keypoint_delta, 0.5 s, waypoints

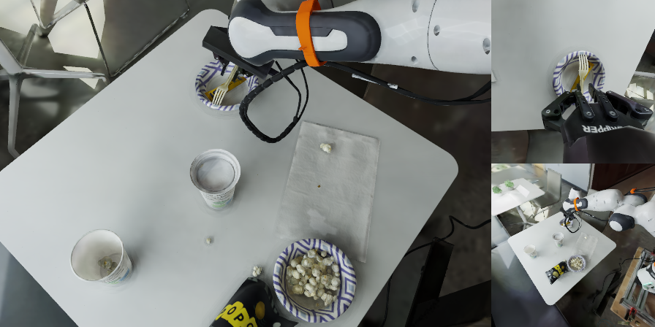R -32 706 592, -28 96 3, -88 -27 39, 26. Camera 765, 0 89 45, 100 -1 0

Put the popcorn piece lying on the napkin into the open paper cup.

R528457483513501498507505483
